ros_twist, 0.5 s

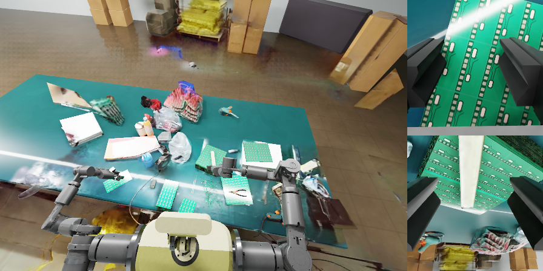R 545 -128 166, 60 12 -79, -19 98 0, 55. L 503 598 19, 38 -27 -89, -57 -82 0, 44. Camera -65 -49 1236, 64 1 -77, 5 -100 2

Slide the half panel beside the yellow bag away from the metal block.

right_twist: {linear: {x: 0.000, y: 0.000, z: 0.000}, angular: {x: 0.00, y: 0.00, z: 0.00}}
right_gripper: {position: 0.056}
left_twist: {linear: {x: -0.046, y: 0.046, z: -0.006}, angular: {x: 0.01, y: 0.01, z: 0.17}}
left_gripper: {position: 0.046}
